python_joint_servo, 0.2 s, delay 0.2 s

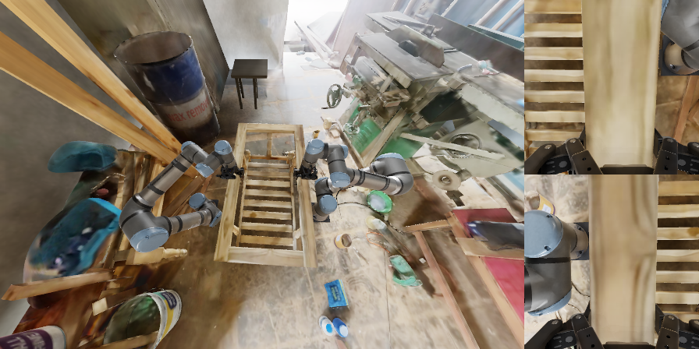R joints -1 -51 -111 -109 93 -90, 123 -261 534, -6 -2 -100, 2 100 -2, 70. L joints -129 -59 -110 -99 90 -218, 129 183 530, 2 -2 -100, 2 100 -2, 73. Camera -329 -19 1390, 49 2 -87, 3 -100 -1
right.servo_j([-0.020, -0.894, -1.938, -1.901, 1.623, -1.579])
right.gripper.move(0.070)
left.servo_j([-2.249, -1.032, -1.913, -1.735, 1.569, -3.803])
left.gripper.move(0.073)

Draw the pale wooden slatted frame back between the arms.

right.servo_j([0.096, -0.869, -1.960, -1.898, 1.625, -1.469])
right.gripper.move(0.054)
left.servo_j([-2.305, -0.990, -1.937, -1.741, 1.569, -3.866])
left.gripper.move(0.057)
